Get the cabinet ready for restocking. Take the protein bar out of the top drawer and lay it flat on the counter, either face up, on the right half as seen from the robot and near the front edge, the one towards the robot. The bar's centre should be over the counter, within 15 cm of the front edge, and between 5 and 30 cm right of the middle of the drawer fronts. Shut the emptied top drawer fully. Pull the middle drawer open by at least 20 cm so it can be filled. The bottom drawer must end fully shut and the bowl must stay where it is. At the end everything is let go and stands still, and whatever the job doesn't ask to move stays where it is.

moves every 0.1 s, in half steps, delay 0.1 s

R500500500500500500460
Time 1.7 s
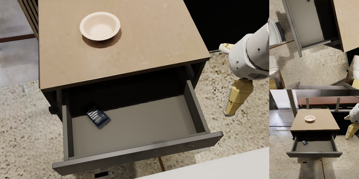C559 R554626334483595525494524403160e578588230

R500500500500500500460
R500500500500500500461
R500500500500500500481
R500500500500500500493
hold
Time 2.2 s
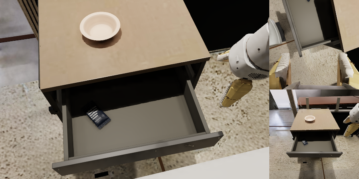C559 R554626334483595525494524403108e578588230

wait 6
R497502504e499500504
R488512510498504500500e500500512
R476526520496508501500e497502526
R462540529492510500500e494504542
R452552536490512500500e492504553
R437562541490514500500e490506563
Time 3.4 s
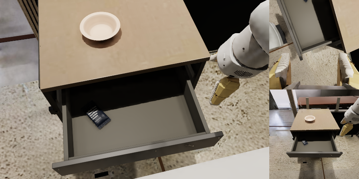C559 R549631339484596523486521403108e577589236

R428572543488516498500e486510571
R416582543486518497500e480512580
R407590541486520499500e476514583
R401596536488520498500e471516584
R396600531489520496500e467520587
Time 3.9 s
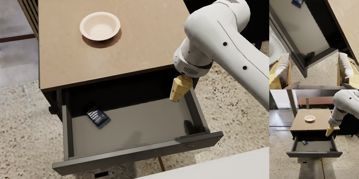C559 R529651350489598515468511406108e573592254

R388604523487520495500e460522590
R385606514489520496500e454524589
R385606506491520496500e453526583
R387604496491520496500e450530580
R390602489491518496500e446530577
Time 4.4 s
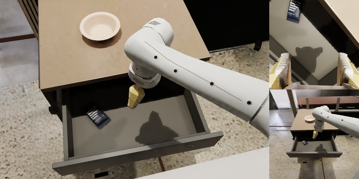C559 R501677355495600508447504415108e562597275

R394598479493518497500e446532571
R401594475493516495500e445532565
R408586470493514497500e446530559
R417578468494512497500e450528549
R429568468496512497500e455526542
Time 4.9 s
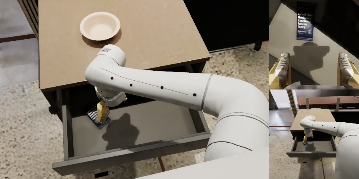C559 R476700350499600503433501426108e549605292

R437560469496510497500e461524535
R450548472496506497500e466520528
R463534479498504500500e476514520
R480520488e486508509
R493510495e493504505
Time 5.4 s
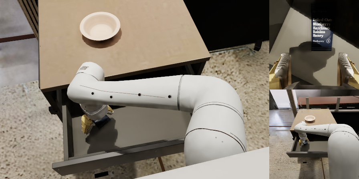C559 R464712344501600500427501431108e541610299

R496504497
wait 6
R496504511504500503500
R493506523509500508500
R495508527510500510500
R499506528511502508500
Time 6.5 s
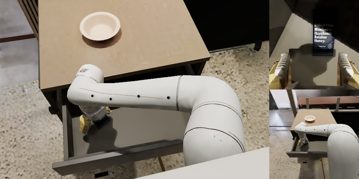C559 R461713346497600505428501431108e541610299

R498506522509502508500
R498506520507500507500
R500506520507500507500
R498506520507500505500
R501506518505502505500
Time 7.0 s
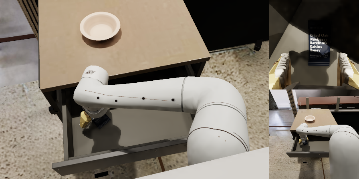C559 R460715352489599512428501431108e543610299

R501504516505502505500
R503504515505502505500
R502504513505500505500
R502504513
R502502509
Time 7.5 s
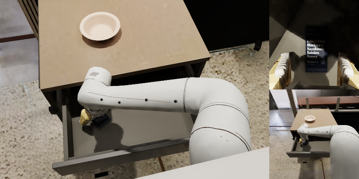C559 R459716355485597517428501431108e544611299

R500504508502502502500
R502506509
R505508507
R505508507502500500500
R503508507
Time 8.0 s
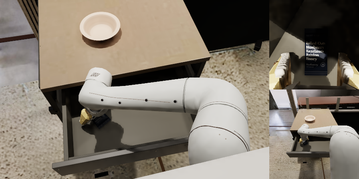C559 R458717357484597518428501431108e544612300

R505508505
R505508507502502502500
R505508507
R505510505
R503510507502500500500
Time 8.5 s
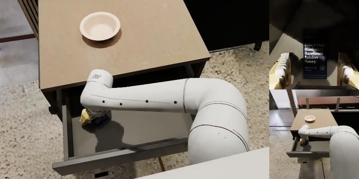C559 R458719358482597519427501431108e544612300

R503506507
R506504503
R506502503
R504500503
R504500503
R506500503
R504500503
hold
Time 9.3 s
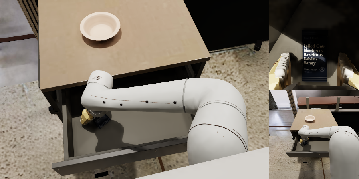C559 R458721358482596520428501431108e544613301

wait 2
R502504500
R500506500
R500510500
R500510500
R500508498
R498508498
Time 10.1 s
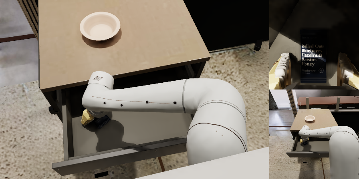C559 R458722358482596520427501431108e544613301

R498508500
R498510500
R498510500
R498508498
R498508498
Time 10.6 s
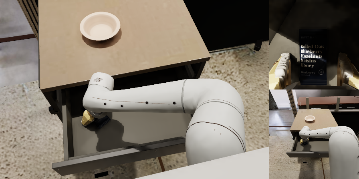C559 R458724359482596520427501431108e544614302

R500500500
hold
hold
hold
R500498500
R500492500
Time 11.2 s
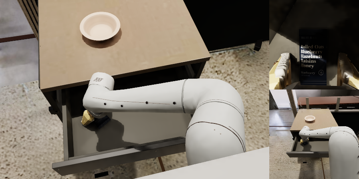C559 R459724359482596520427501431108e544614302

R498494500502500500460
R498494502502500500460
R498498500500500500460
R498500498500500500460
R500500498500500500460
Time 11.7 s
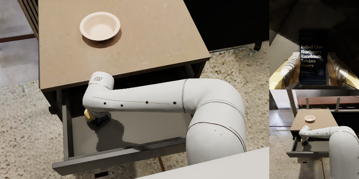C559 R458723359482596521427501432059e544614302

R498502498500500500460
R498502498500500500460
R498500498500498500460
hold
hold
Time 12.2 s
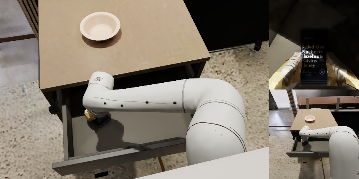C559 R458723359482596521427501431056e544613301

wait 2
R507474485500490500490
R511446474500480500490
R540420485504474501490
R562416496504470501490
R582416508506470501490
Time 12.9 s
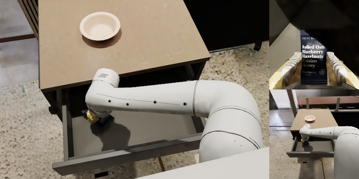C559 R464713354480596517441501419056e551609295

R586420510506470501490
R591422512504472501490
R591422514504472501490
R591420514506470501490
R589420511504470501490
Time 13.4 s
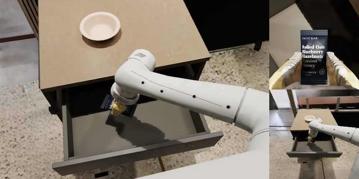C559 R486695354475596512469504405056e566605282

R589422511504470501490
R591422514506470501490
R595422512504472501490
R593422512504472501490
R590426518506470501490
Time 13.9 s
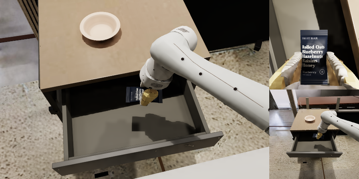C559 R509677355473596505500505400056e575603273

R588428519504468501490
R558454526502482500490
R526478532
R513488529502498500490
R513488529502496500490
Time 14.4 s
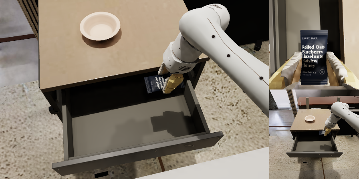C559 R524665360472596502518507402056e577605273

R513488529e484498517
R513488529502496500490e482496517
R513484529
R506488530
R502496531
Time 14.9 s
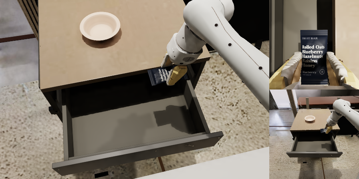C559 R526663366472596501521508403056e575605278

R500498533
R502498533e477502524
R500498533e475500524
R500496533
R500496533
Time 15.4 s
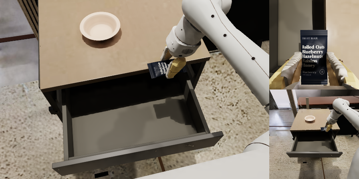C559 R526664374472596501521508403056e570607284

R500498531
R500498531
R500498531e473502523
R500498531e471502523
R502498533
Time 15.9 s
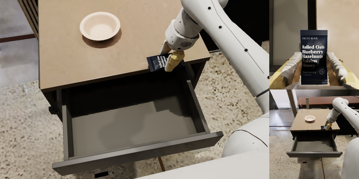C559 R526664381471596501521508403056e566610291

R500498533
R500496533
R500496533
R498498530e469508525
R499502528e470504521
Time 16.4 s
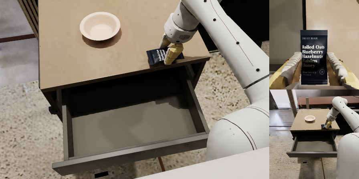C559 R526664388471596501521508403056e561614298

R503504527
R501504525
R500502522
R498502522
R499502518e477506516
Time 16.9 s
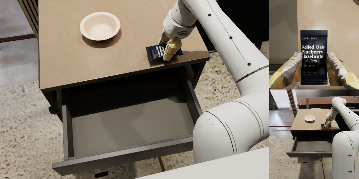C559 R525666394471596501521508403056e556617303

R501502516e475502512
R505502517
R501502516
R499498514
R500496508
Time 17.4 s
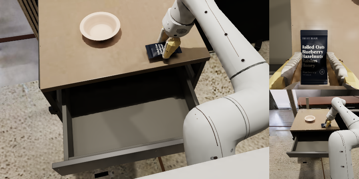C559 R525667398471596501521508403056e553619306

R501500504
R501502504e484492499
R501504506e480492500
R503504507
R501504506
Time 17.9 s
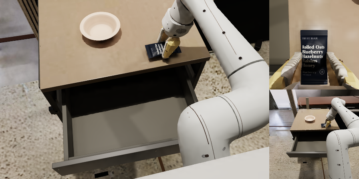C559 R525669399471596501521508403056e550619307

R501506506
R501506506
R501504506
R501504506e485498503
R501504506e483498503
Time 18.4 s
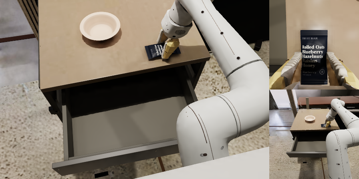C559 R525671399471596501521508403056e549619307

R503504507
R499500504
R499496504
R499496504
R500496502
R500496502
R500496502
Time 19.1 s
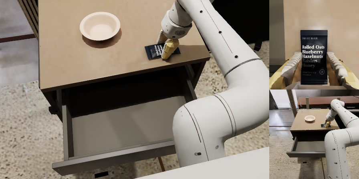C559 R525672400471596501521508403056e548619308

R502496502
hold
hold
hold
hold
R500500498500500500529
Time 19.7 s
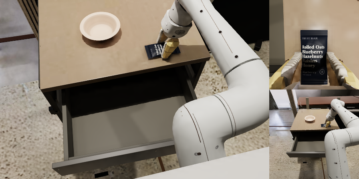C559 R525671400471596502521508403056e548619308

R500500498500500500529
R500500500500500500524
R500500500500500500506
hold
hold
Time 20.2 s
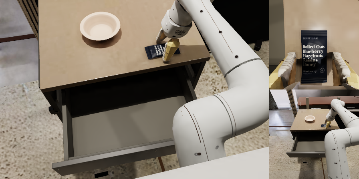C559 R525671400472596502521508403084e548618307

hold
R500468498504500501500
R501436494508500502500
R504414478516500503460
R505414462522500504460
R503444472513498505460
R498478487504498503460
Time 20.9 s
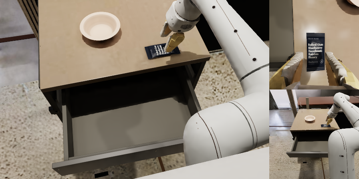C559 R527656396470595513521519404045e551609298

R496502497500500500462
R500502500500500500478
hold
hold
hold
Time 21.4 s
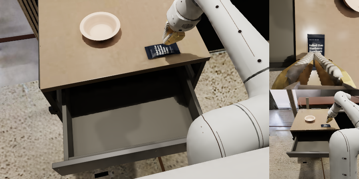C559 R526655395469594513521521405000e552607295

hold
R500502498e500498498
R500506490498504502500e508494491
R499510482497506504500e516486479
R499512471497506504500e525480468
R498516459497508506500e531474457
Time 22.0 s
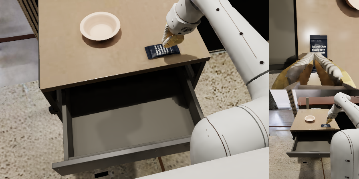C559 R526657393468594512519519404000e554605292

R492520447497508506500e535468446
R490522435497508504500e537466436
R483524421497508504500e540466428
R479528408498506502500e542466421
R475530399500504498500e539466412
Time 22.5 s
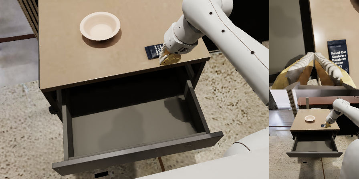C559 R522664377466593512510516402000e563598278

R473534389503502496500e537468405
R477536379505500493500e536470399
R483540377506500491500e530474396
R487542375508498489500e526476395
R497546377511498486500e523482394
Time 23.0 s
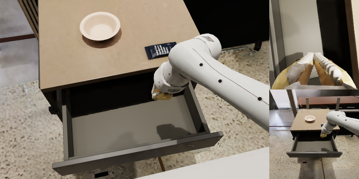C559 R516674348471595516509519402000e571591254

R506548383513496484500e518486396
R515550393513496484500e512490398
R523550403515496485500e508494404
R531546414515496485500e505496409
R536542428513496484500e503498421
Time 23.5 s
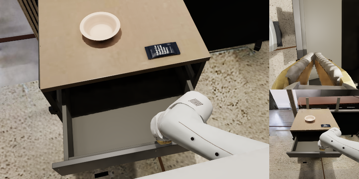C559 R518688320483595526515529405000e575587230

R534536441511496486500e501500433
R533528455511498488500e498502445
R526520468508498491500e498502457
R516512483505498495500e499502473
R507504495e500500488
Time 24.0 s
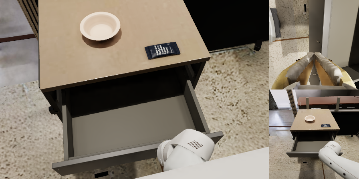C559 R526696308493594534521534408000e575587216

hold
hold
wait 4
R499510504
R498522508
R498530508500500500500
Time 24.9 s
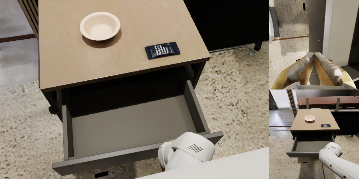C559 R526697309493593535521536409000e574587215

R496530509
R496530509502498500500
R494530509
R497520504
R494514511
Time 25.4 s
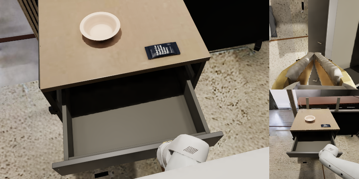C559 R526704311493593537521537410000e574587222

R494514521
R491516525502500502500
R491516527
R493510515
R493506517
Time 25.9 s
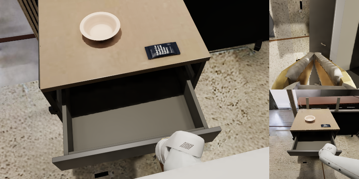C559 R525707316492592537520538410000e573587229

R491504525502500500500
R490504533
R490504531
R490504531502500502500
R492504523
